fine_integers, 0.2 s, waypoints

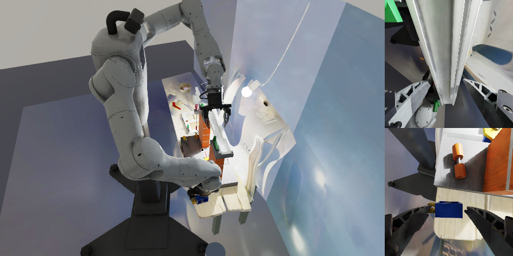R 311 -290 44, -9 25 -97, 95 31 0, 79. L 385 -46 271, 9 -50 -86, 98 18 0, 70. Camera 272 -894 1058, -1 73 -69, 100 1 0
31101,-28969,4428,-17094,-23644,-2220,7865,38463,-4552,27137,17253,20744,-4692,7034

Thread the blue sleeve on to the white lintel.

31101,-28936,3906,-17134,-23630,-2203,7846,38507,-4738,26720,17243,20766,-4702,7083
